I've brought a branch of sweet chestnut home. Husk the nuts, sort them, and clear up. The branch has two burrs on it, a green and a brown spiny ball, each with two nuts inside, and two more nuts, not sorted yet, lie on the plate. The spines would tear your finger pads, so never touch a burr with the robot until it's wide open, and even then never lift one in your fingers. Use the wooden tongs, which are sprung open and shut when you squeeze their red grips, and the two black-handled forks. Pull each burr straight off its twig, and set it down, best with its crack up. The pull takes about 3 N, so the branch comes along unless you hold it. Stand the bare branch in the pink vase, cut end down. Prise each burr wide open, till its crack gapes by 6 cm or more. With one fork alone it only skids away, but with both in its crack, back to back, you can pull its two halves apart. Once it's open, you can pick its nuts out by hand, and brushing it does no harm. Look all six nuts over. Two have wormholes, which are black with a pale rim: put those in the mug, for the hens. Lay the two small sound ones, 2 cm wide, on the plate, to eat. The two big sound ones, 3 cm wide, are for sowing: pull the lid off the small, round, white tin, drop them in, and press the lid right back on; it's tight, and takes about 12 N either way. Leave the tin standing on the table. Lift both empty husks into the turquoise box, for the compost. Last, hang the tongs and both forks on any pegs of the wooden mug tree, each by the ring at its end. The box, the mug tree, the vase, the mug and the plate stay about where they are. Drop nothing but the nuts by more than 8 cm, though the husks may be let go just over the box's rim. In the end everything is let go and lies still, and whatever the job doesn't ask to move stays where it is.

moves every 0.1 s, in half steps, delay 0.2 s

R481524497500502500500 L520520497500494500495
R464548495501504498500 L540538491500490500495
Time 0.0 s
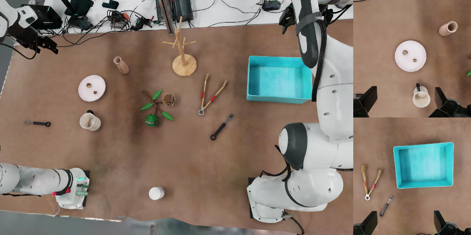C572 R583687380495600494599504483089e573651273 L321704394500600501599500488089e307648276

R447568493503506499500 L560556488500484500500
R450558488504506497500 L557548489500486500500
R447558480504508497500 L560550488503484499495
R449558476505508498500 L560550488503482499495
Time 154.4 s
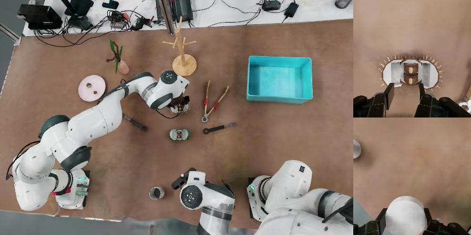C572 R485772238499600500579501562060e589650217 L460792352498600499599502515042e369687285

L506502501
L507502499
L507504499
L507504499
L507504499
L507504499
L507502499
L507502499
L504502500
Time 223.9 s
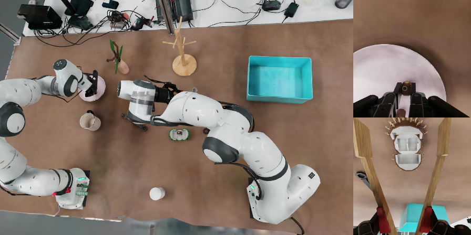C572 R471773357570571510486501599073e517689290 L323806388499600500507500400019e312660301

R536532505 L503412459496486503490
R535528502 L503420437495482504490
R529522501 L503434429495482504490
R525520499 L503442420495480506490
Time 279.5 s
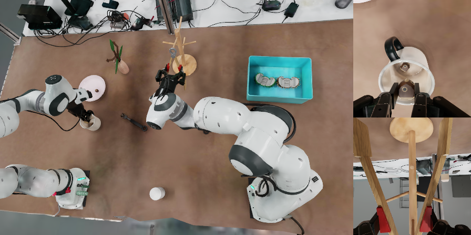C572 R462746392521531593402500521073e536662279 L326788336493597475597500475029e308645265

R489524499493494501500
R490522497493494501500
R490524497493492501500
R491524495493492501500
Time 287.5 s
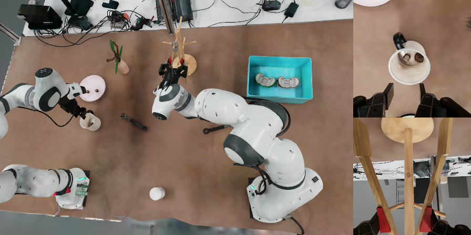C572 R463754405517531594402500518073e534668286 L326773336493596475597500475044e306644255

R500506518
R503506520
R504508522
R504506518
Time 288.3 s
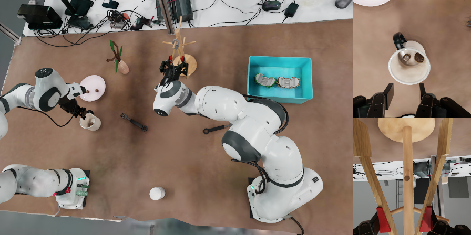C572 R464756410517531594402499518073e534671289 L326773336493596475597500475044e306644255

hold
hold
hold
hold
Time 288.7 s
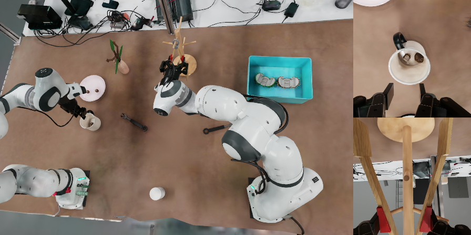C572 R464756410517531594402500518073e534671289 L326773336493596475597500475044e306644255

hold
R500500500500500500516
R500500500500500500516
R500500500500500500512
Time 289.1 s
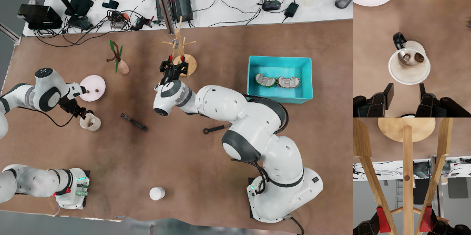C572 R464756410517531594402500518076e534671289 L326773336493596475597500475044e306644255

hold
R501504498
R501504498
R501504498
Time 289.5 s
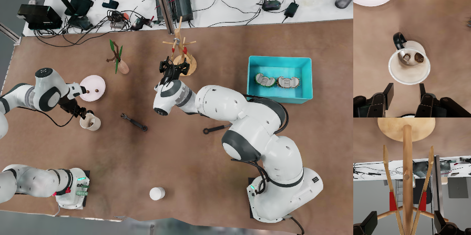C572 R464755410517531594402500518089e534671289 L326773336493596475597500475044e306644255

R501504498
R501504498
hold
hold
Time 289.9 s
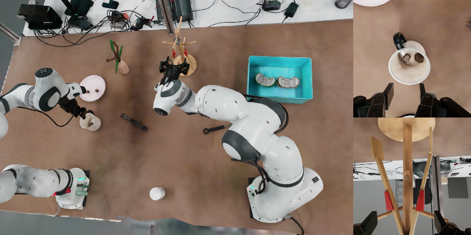C572 R464756410517531594402500518089e534671289 L326773336493596475597500475044e306644255

R495492470 L521506498500516504500
R491482444 L543512495498532508500
R488474418 L564518494496546512500
R492464397 L573524497496554516500
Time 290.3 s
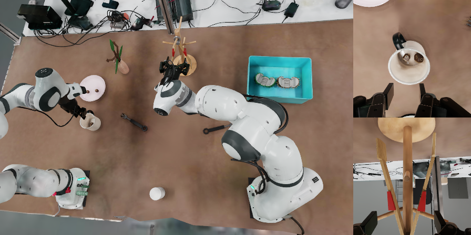C572 R463756409516531594401500517089e534670288 L328773335492596475596500471044e306644255

R511466387498510504500 L574528504495558518500
R532470381496518507500 L572528508495558518500
R555488384491526513494 L569528511495556518500
R571504388487534516494 L564526511494554515500
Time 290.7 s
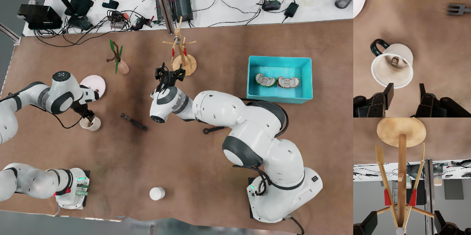C572 R458754398515533593401500516089e534667284 L339775333481595477584504446044e310644259

R568506411488530514500 L548520511495542513500
R572514416488532514495 L545520512495540513500
R578520414486536518495 L545518512497542514500
R575520419487534516500 L542516510497538514500
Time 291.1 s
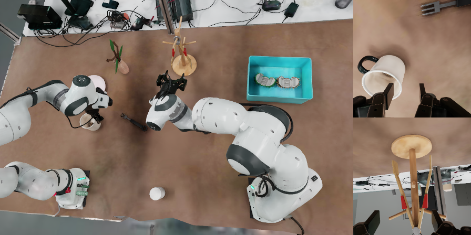C572 R462756387522541589404496526082e535663279 L347778333472594480571506430044e313645264

R577520416486536515500 L548516507497540514500
R581522411485538517500 L551516506496544516500
R576518418486534515500 L546514506497540514500
R578520414486534515491 L551514506496540516500
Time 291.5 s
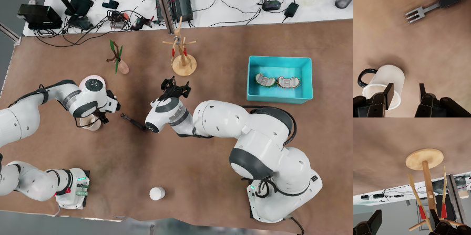C572 R469761379530550581409491540077e536661277 L354781333466593485556508418044e317646268

R581522411485536517491 L553516507496542516500
R577520416486534515493 L547514509497538514500
R576520413485536517495 L550516508497540514500
R578524410484536519495 L553516507497542514500
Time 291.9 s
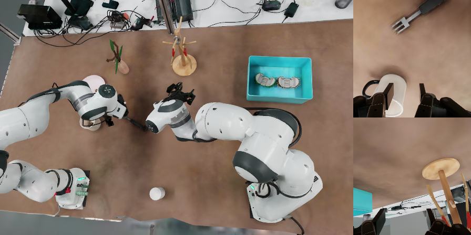C572 R478767368538561570418488555068e539658274 L362783333459591492537509407044e322648272

R570522417485532517500 L548514507497538514500
R571524415484532519495 L553516507497540514500
R573528410483536520495 L556516509499542515500
R568524416485532517500 L550516508499538515500
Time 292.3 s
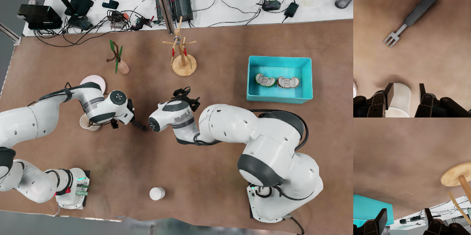C572 R484772361542569559426487566062e541656272 L368785332455589498521508402044e325650275

R570524412485534517500 L555516506499540515500
R572526409482534518500 L557518507499542515500
R567522413485532517500 L553514507500538513500
R570524412485534517491 L555516506500540513500
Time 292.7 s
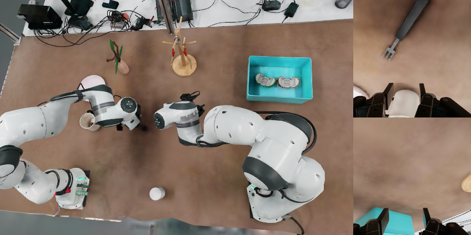C572 R492777352543577546438488577058e544654270 L375787332451587506501507400044e330652278

R573526407484536519491 L559516508497542514500
R565522412485532517494 L554514508498538513500
R568524411485534517496 L557516507500540513500
R572524409483534516495 L561516509500542513500
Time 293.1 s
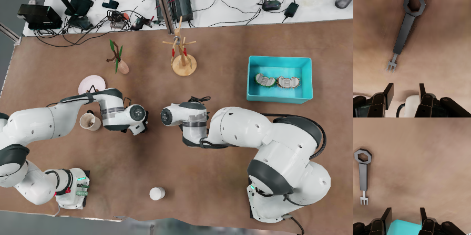C572 R499783343541585532451491587048e548652267 L382789332449585514482505402044e334655280

R566522415484532514500 L555516506500540513500
R568528420486528513500 L550522508500536513500
R566532428487526511500 L541528512501534512500
R563534434488522510500 L534530513502530510500
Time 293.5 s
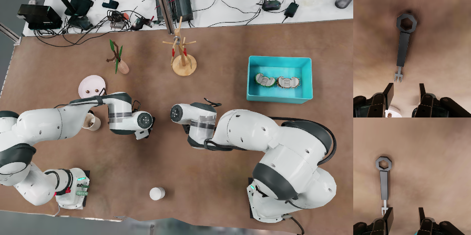C572 R505788333537591519465495593044e551650264 L389791332449583522464502407044e338657282

R556534448490518506500 L519534516503522508500
R545532460494512504500 L511534517502516505500
R539528468495510502500 L507534517503510504500
R531526471497508501500 L507530517502508501500
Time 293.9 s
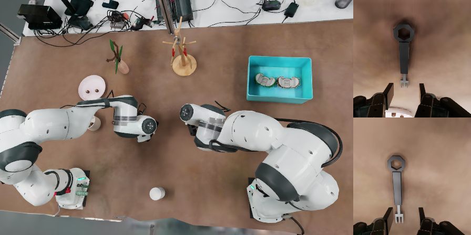C572 R511794328534593511473498596044e553649263 L391795333449581527453500412044e341660284

R526524475497508501500 L509528518503508499500
R525524477498506499500 L509526518503508499500
R526524480498506499500 L509526518503508499500
R525524481499506497500 L508526515503508499500
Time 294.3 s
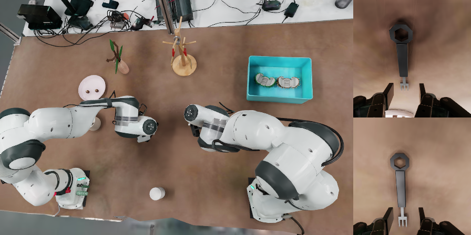C572 R514797326532594509474499597044e553649264 L390798333448581528451499413044e342661286

R527524482499506497500 L508526515504506497500
R524518483499506497500 L509522514504506497500
R522512484500506496500 L511518510504506497500
R519508485502506496500 L512514508504506497500
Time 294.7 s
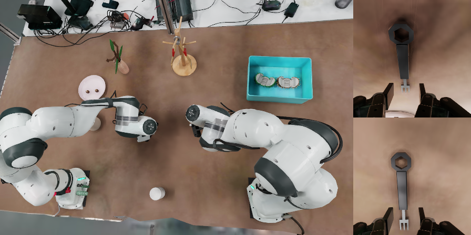C572 R515800326532595508475500597044e553650266 L389800335448580528450498413044e343662287

R516504486502506496500 L512512508504504497500
R516504486502506496500 L512510508504504497500
R517504484502504496500 L512510508504504497500
R517504484 L512510508504504497500
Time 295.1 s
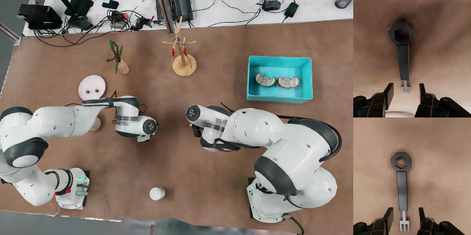C572 R515801326532595508475500597044e553650266 L389801335448580528450498414044e343663287

R517504484500504496500 L512510508504504497500
R517504484500506496500 L512510508504504497500
R517504484500506496500 L511510505
R517504484500506496500 L507508504
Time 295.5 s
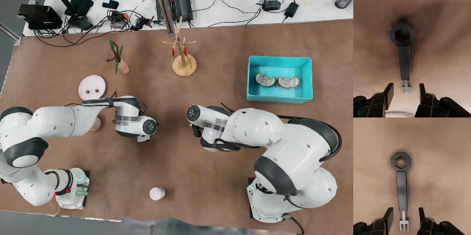C572 R515801326532595508475500597044e553650266 L390801335448580529449498414044e343663287

R517504484500506496500 L505506503
R517504484500506496500 L504502502
R516504486 L504500502
R514502489 L504498502
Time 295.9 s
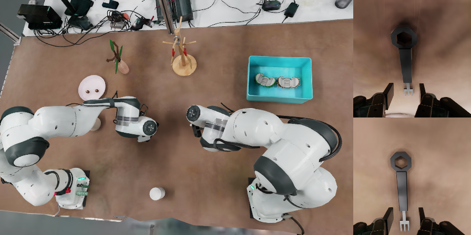C572 R516801325532594508476500597044e553650266 L390802336449581530448499415044e344663288

R510498494 L504498502
R508496497
R507496499
R507496499
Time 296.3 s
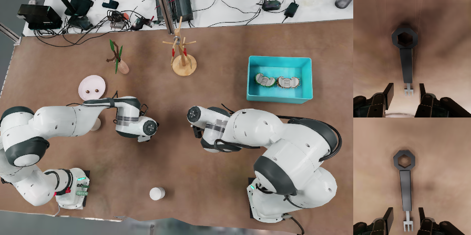C572 R516802324532594507478500597044e553650266 L391802336449581531448500415044e344663288

R507496499
R507496499
R507496499
R507496499
R505496498
R505496498
R503496499
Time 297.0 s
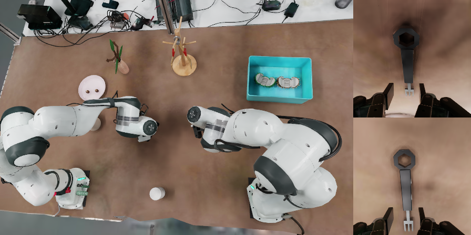C572 R517802324533594507478501598044e553650266 L391802336449581531448500414044e344663288

R503496499
R501496498
R501496498
R501496498
R501496498
R501496498
R501496498
R500496500
R500496500
R500508500 L493506501
R502518501 L488514505
R504530502 L483520507
R504540502 L479524510
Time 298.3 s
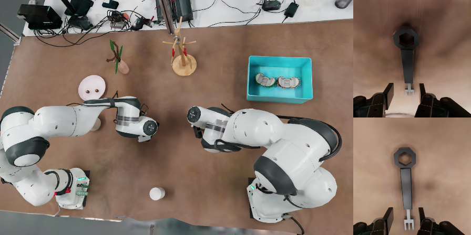C572 R518802324534594508478500597044e553650267 L391802336449581531448500415044e344664288

R501536503 L481520506
R498538504 L483520507
R493536505499500506500 L486518506
R492536507498500508500 L486518506
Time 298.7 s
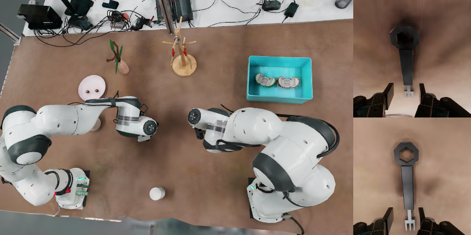C572 R520805324536593508478501597044e552651269 L389805337448580531448500414044e344665290

R490532506498500508500 L487516504
R490526506498500508500 L485516503
R488520505499500506500 L485518503
R487516504499500506500 L482520504
